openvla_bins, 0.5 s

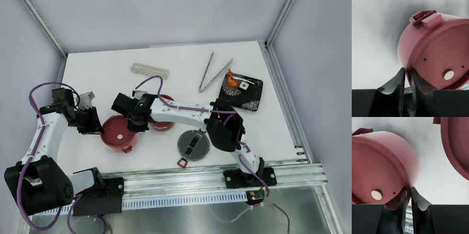R -167 50 857, -28 14 95, 96 9 27, 9. L -310 54 858, 29 10 95, 94 -20 -26, 12. Camera 888, -2 -46 -89

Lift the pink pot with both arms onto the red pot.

155 82 77 128 129 128 0 155 81 77 129 127 130 0
